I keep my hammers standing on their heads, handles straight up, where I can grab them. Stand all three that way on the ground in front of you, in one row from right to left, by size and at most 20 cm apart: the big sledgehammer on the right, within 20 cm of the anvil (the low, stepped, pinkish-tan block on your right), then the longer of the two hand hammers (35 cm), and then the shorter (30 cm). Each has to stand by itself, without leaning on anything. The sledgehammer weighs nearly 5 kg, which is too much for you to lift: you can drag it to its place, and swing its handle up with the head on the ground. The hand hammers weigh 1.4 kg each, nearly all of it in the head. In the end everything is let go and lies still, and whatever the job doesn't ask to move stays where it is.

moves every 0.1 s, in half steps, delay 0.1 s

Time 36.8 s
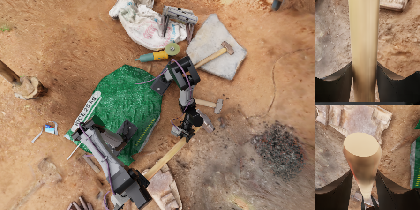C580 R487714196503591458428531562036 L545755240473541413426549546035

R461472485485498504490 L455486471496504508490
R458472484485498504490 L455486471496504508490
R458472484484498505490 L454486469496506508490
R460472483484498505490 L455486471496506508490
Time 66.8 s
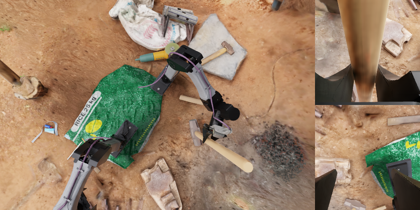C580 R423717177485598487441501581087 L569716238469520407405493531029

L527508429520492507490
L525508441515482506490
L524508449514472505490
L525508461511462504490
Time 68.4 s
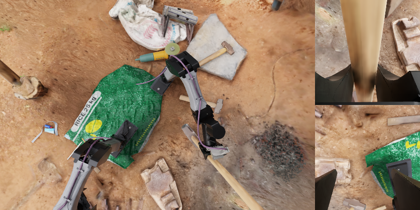C580 R423717177485598487441501581087 L572716221519531407403494478029

L565506536496432515490
L552508546491434512490
L538508557489436508490
L512508569486448501490
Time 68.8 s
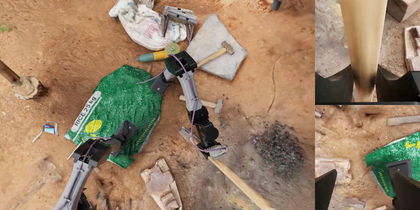C580 R423717177485598487441501581087 L572716223537529412408496460029

L495510574484458499490
L501512567487464500490
L505512559488470501490
L510510550487472502490
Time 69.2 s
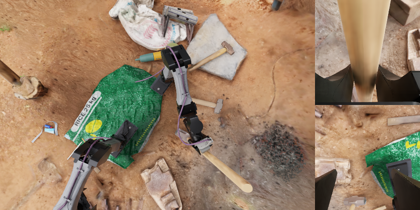C580 R423717177485598487441501581087 L562716229544521413410502456030

L515508549485472504490
L515508546488474504490
L506510541492478503490
L511510532495482506490
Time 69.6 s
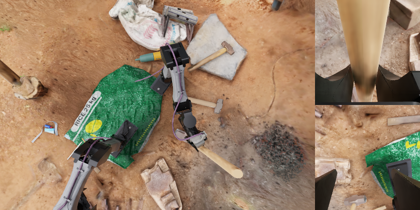C580 R423717177485598487441501581087 L560716233550514414413503450029

L512510529495484506490
L509510528494484505490
L507510530494486505490
L505510529494486505490
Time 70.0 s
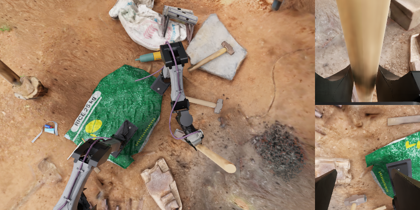C580 R423717177485598487441501581087 L558716234551512415414505449029

L506510528494486505490
L509510526495488506490
L512510523496488508490
L511510522498490507490
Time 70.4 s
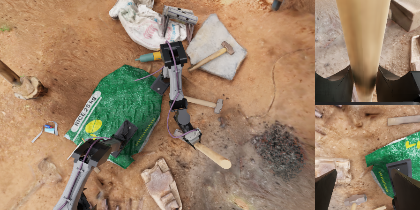C580 R423717177485598487441501581087 L558716235553511416415505448029

L510510520498490507490
L510510520498492507490
L510510520498492507490
L508510517498494507490
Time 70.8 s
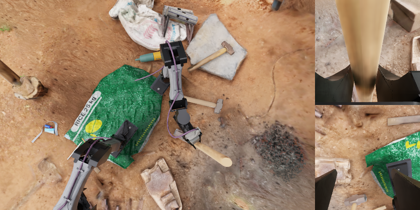C580 R423717177485598487441501581087 L559716237555510417417503445029

L504510509
L502510503
L498510501
L497510500
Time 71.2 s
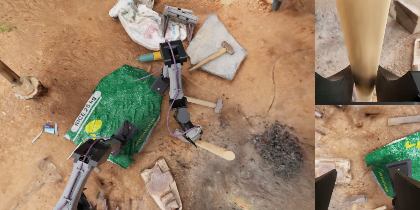C580 R423717177485598487441501581087 L559716238557510418418502443028

L497508500
L496508498
L496508498
L496508498
L496508498
L496508498
L496508498
L496508498
L494506499501508502490
L494506499501514502490
L489506498503524500490
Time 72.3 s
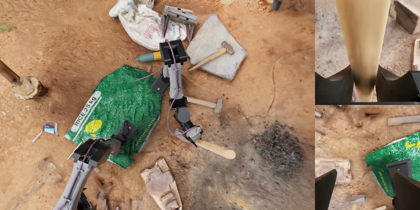C580 R423717177485598487441501581087 L560716238554510417416501446028

L484506499502534499490
L482506503502538499490
L480506503502542499490
L478506501503544498490
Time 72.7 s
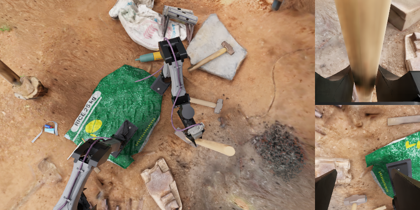C580 R423717177485598487441501581087 L559716239539509408408499461028

L476506501503546498490
L474506499503546498490
L474506499503548498490
L472506499503548498490
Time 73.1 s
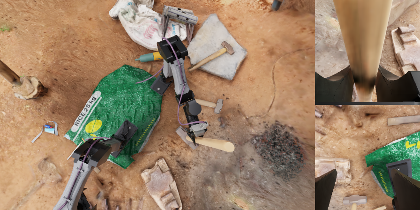C580 R423717177485598487441501581087 L558716240522509403403498478028

L469506496504550495490
L470506493504546495490
L467506490504542495490
L481506474508532497490
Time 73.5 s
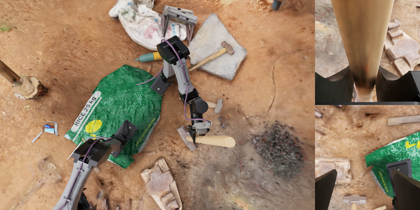C580 R423717177485598487441501581087 L557716240505509401400498495028

L494506459513522500490
L510504437518516504490
L529504423519506508490
L529502438513500508490
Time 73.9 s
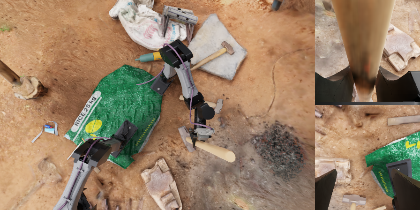C580 R423717177485598487441501581087 L558716232493518402400495506028

L529504435515496506490
L533504425519496508490
L539502428516490508490
L535504436512480506490
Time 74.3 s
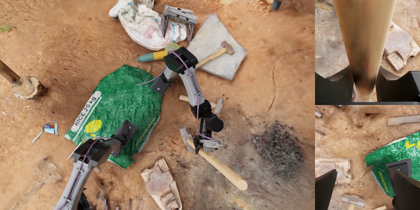C580 R423717177485598487441501581087 L561716224488526404401490509028

L532506443511470504490
L531506451508460504490
L531506459505450504490
L537506469504444505490
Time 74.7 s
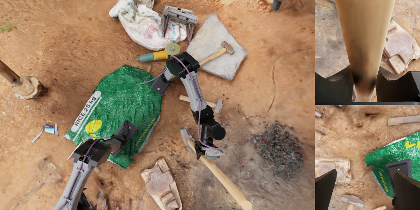C580 R423717177485598487441501581087 L561716219494530405401490503029

L542506476502440506490
L548506484502438506490
L551506491502436506490
L552506496499436506490
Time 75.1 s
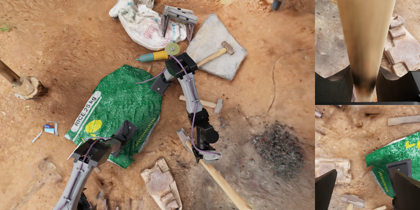C580 R423717177485598487441501581087 L561716216510531406401491486029

L556506501499434506490
L559506505498434507490
L563506510496434505490
L566506515496432505490
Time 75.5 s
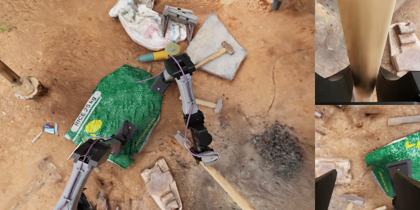C580 R423717177485598487441501581087 L562716216527532409405491469029

L567506519496432505490
L550506530493436500490
L533506540491438494490
L507506552489450488490
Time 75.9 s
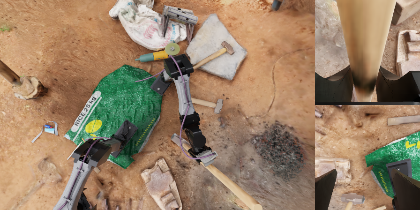C580 R423717177485598487441501581087 L561716217543529414412493454029

L495506556488458487490
L503508550490464490490
L507506542491466492490
L503506538494470492490
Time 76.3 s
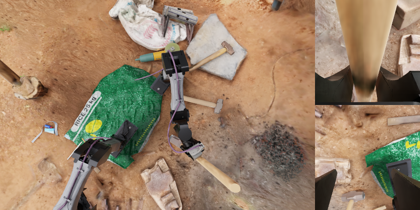C580 R423717177485598487441501581087 L556716223553520417416496446028

L486506531496478491490
L484506525498484491490
L488508521498486494490
L498508517499486496490
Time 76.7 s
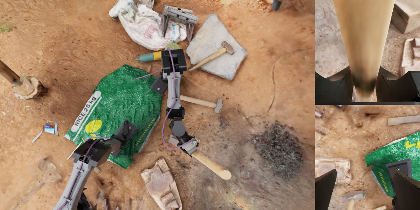C580 R423717177485598487441501581087 L552716226556514419418499443028

L499508516499486496490
L495508514499488496490
L490508513499488496490
L482508513501490494490
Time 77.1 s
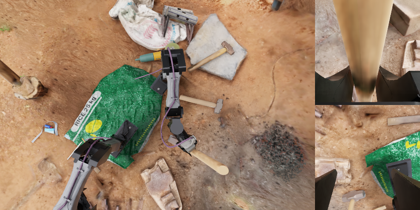C580 R423717177485598487441501581087 L552716228560511420420499440028

L477510512502492493490
L479510508504496495490
L479510506505498496490
L482510503505500496490
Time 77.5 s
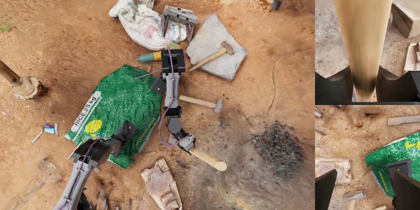C580 R423717177485598487441501581087 L552716229561510422421499438028

L482510503505500496490
L481510502505500496490
L481510502505500496490
L481510502505500496490
L481510502505500496490
L481510502505500496490
L481510502505500496490
L481510502505500496490
L481510502506500498490
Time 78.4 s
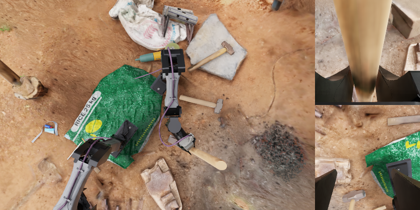C580 R423717177485598487441501581087 L552715229562509422422499438028

L481510502506500498490
L486510501505500496540
L491510502505500496540
L497508502506500495540
L522496506505492494521
L529494508504488492516
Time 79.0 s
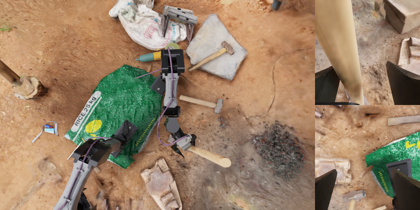C580 R423717177485598487441501581087 L547718228555512417417498445079

L535490513503484490507
L529486528502480489500
L520484543502478489500
R502510503500500497500 L507474565502476489500
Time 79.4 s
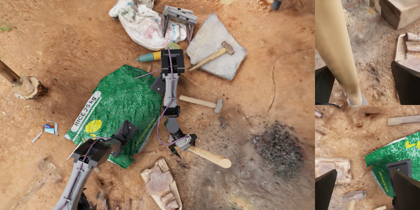C580 R423717177485598487441501581087 L544722230552516416415498448086

R505522506504500495500 L496454578497476490500
R507524510505500494500 L503448570494474489500
R509530508506500491500 L513452578496472491500
R509538508504500489500 L527464592504468492500
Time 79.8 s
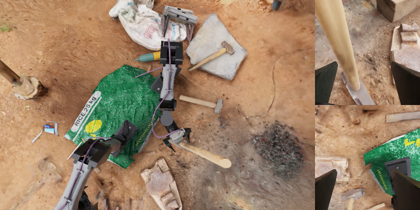C580 R424720179486599491441499581087 L537720237549516415414498450087

R510540507505502486500 L533464593502468493500
R510538507505500486500 L550456590502466496500
R511538504505500486500 L566462593508464501500
R512544506505500486500 L574466597510464503500
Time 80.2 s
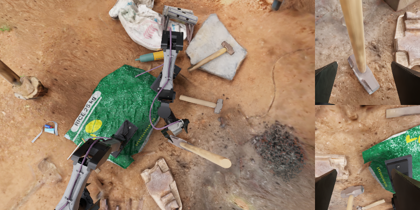C580 R425725182491599495442499581087 L536721251550528418415500448087

R510534503503500488500 L568456567499468498500
R508534504503498488500 L569456561499470498500
R508536504503498488500 L574468572508472501500
R510544507506498485500 L582462581511472504500
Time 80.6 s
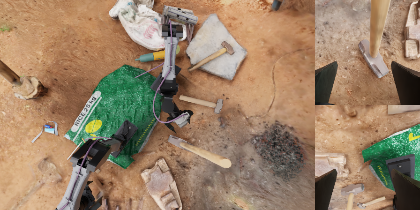C580 R426730183494600498442499582087 L542723263554540425419500441087

R511534504505498486500 L566444551499476498500
R510528503503498488500 L563434543498480497500
R508526501500498490500 L568440557503480498500
R507528502503498490500 L578444574507478500500
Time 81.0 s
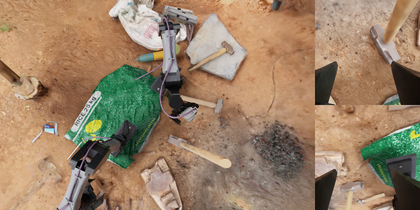C580 R427734184499600501442499581087 L548724274553552433423497437087

R507522502501498492500 L563438547500482493500
R504516499500498493500 L561442547501484492500
R503512498498500494500 L566450561510482493500
R502510496 L578452577512478493500
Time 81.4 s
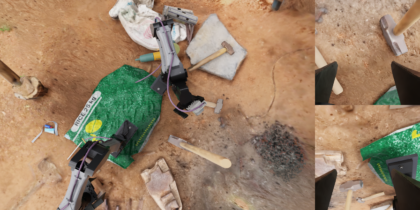C580 R428736185500600502442499581087 L553724283551561440428492431087

R502508496 L578454577511476494500
R502508496 L577460579512476496500
R503506498 L569464568511478492500
R502506499 L567466569511478492500
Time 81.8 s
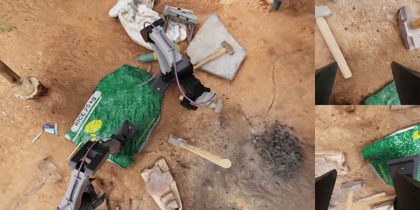C580 R428736185502600501442500582087 L560725295551570450440488421087

L571472577515476494500
L567470569516478491500
L569474571518478491500
L572478581521476494500
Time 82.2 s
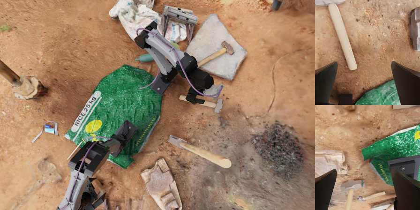C580 R428737185503600501442501581087 L565727305548578460453484413087

L568476577521478492500
L569478581522478493500
L569482588525478496500
L568480584524480492500
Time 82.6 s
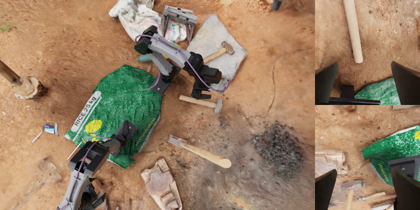C580 R428737185503600501442501581087 L570730314544585469467483407087

L568482587525482494500
L568484597528480497500
L564484592529482495500
L562488596529482498500
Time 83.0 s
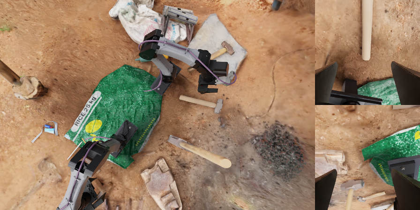C580 R428737185503600501442501581087 L575733323538590477481484403087

L561488604530480503500
L560488600530482500500
L553492603527482502500
L550496613525480504500
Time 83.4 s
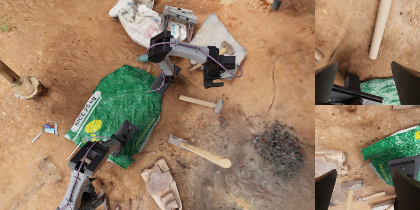C580 R428737185503600501442501581087 L580735332531594484494485401087

L546496611524482502500
L540500613521484504500
L535502616518484507500
L534502612516486505500
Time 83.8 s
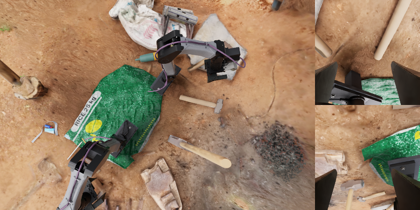C580 R428737185503600501442501581087 L584739343524596487512484402087

L528506614516486508500
L528508617514486509500
L527506615516488508500
L524510618516488511500
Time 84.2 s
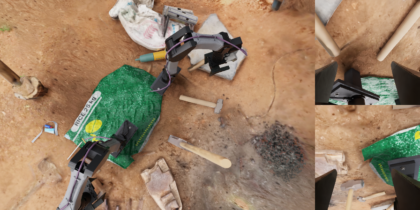C580 R428737185503600501442501581087 L586744354517597484527480406087

L522512622516486511500
L521512617516488511500
L515520616515488514500
L516524618515488514500
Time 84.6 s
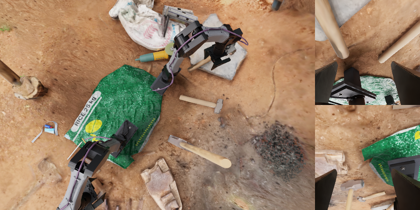C580 R428737185503600501442501581087 L588748365510598481541479411087

L515528616515488514500
L510534600518494511500
L506534581520500507500
L502532569521502504500
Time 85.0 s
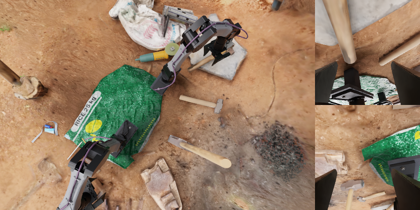C580 R428737185503600501442501581087 L590755373505597478549478416087

L505528569522502503500
L499524566521502504500
L496518561520504507500
L496516561521504504500
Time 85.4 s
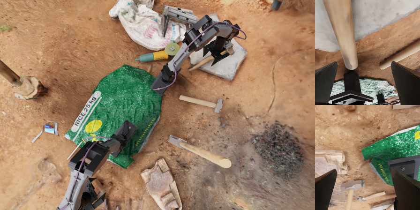C580 R428737185503600501442501581087 L590760374504597477552478417087

L497516560522506503500
L499516558522506503500
L494518555521506504500
L494520555521506504500
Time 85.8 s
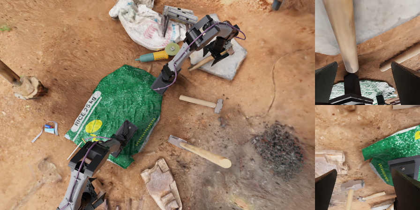C580 R428737185503600501442501581087 L591761375505597478552478417087

L491516554521506504500
L489512551519506506500
L486510551520506507500
L486508551520506507500
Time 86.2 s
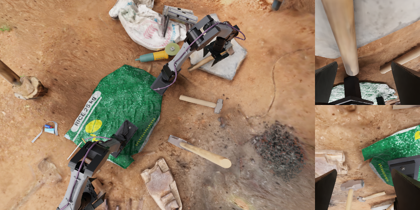C580 R428737185503600501442501581087 L592762375505597478552478417087

L486508551520506507500
L486508551521506504500
L488506547521508504500
L487502540518508507500
L489502528515508506500
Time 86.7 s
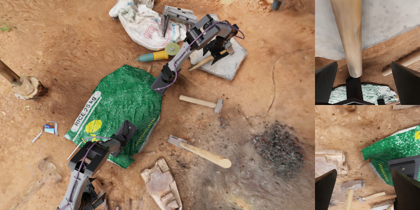C580 R428737185503600501442501581087 L591763379505598481551481416087

L494500522511504504500
L498498517510502503500
L500496510
L504496505
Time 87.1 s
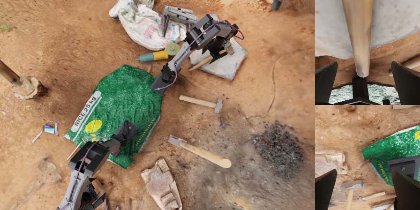C580 R428737185503600501442501581087 L590764381502599486550487414087

L507496502
L506496501
L504496499
L503498498
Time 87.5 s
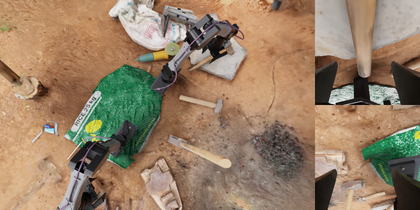C580 R428737185503600501442501581087 L590764382502599487550488414087

L503498498
L503498498
L503498498
L503498498
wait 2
L503502500501500494500
L504508502502498493500
L502516499506498488493
L494522495508498487493
L487524490506496485491
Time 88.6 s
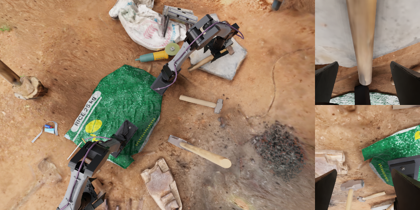C580 R428737185503600501442501581087 L593767384510599492549488414080

L488520491508496484494
L488524491506494485491
L488528491506494485494
L487532490501496492490
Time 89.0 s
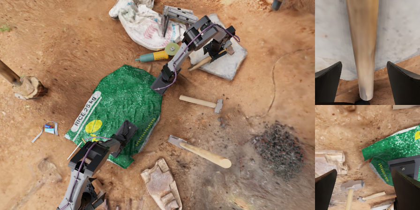C580 R428737185503600501442501581087 L595771385522598500549489413070

L484534485498496497493
L485528486496496501495
L482528483495498504500
L481530482494498505500
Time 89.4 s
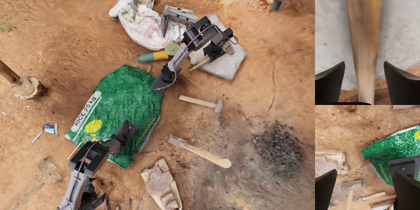C580 R428737185503600501442501581087 L596773385526597502549489413062

L478534481492498506500
L474532479492498509500
L474528479492498509500
L477524480492498506460
